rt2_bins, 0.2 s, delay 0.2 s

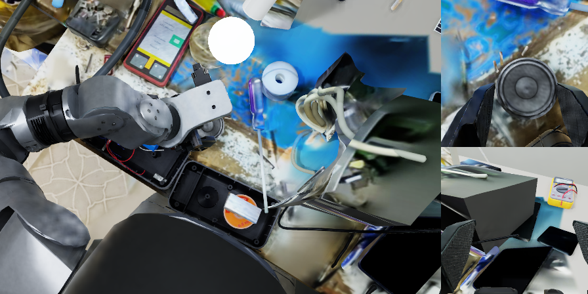R 170 -281 200, 90 35 -26, 37 -93 3, 82. L 229 101 26, 37 -32 -87, -64 -76 0, 51. Camera 102 9 734, 15 8 -99, 48 -88 0

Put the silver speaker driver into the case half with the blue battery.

0 128 128 128 128 128 128 0 122 131 147 127 128 110 131
